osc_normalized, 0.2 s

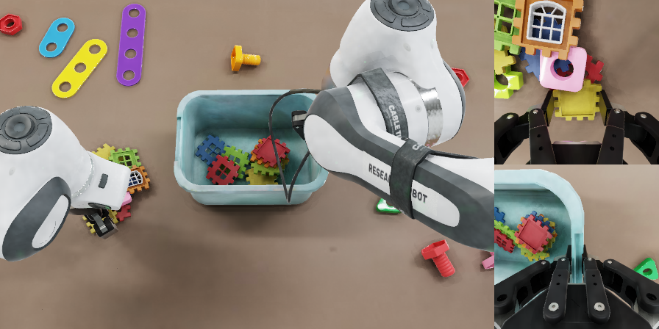R 507 -110 100, -1 12 -99, 6 -99 -12, 14. L 381 271 15, 0 0 -100, -80 -61 0, 56. Camera 150 0 856, 38 2 -93, 6 -100 1

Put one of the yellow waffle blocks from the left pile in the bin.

[0.000, 0.000, 0.000, 0.000, 0.000, 0.000, 1.00, -0.001, 0.003, 0.001, 0.000, 0.000, 0.000, 0.19]
